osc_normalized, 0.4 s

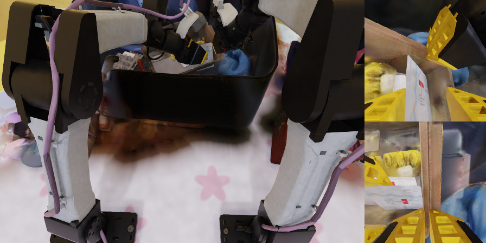R 499 -117 115, 34 31 -89, 46 -88 -13, 4. L 484 -58 111, 18 -83 -52, -86 -39 33, 44. Camera 39 -18 530, 44 3 -90, 2 -100 -2

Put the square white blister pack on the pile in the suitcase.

[0.000, 0.000, 0.000, 0.000, 0.000, 0.000, 1.00, 0.000, 0.000, -0.005, 0.005, 0.000, 0.003, 0.06]
